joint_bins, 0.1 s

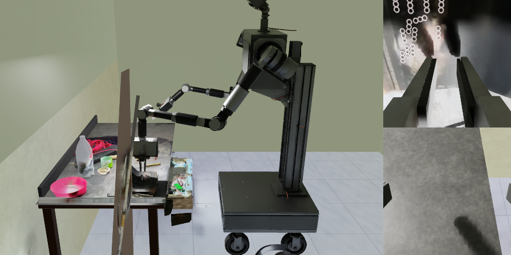R joints 111 -78 -88 -78 15 51 -6, 716 -412 73, 74 0 -67, 0 -100 0, 82. L joints -124 -89 111 -62 -12 92 -110, 697 365 46, 4 -1 -100, 100 2 4, 13. Torso joints 530. Base. Camera 440 2038 881, 1 -94 -34, -100 -1 0

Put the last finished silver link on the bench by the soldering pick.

128 128 128 128 128 128 128 255 128 128 128 128 128 128 128 38 128 128 128 128
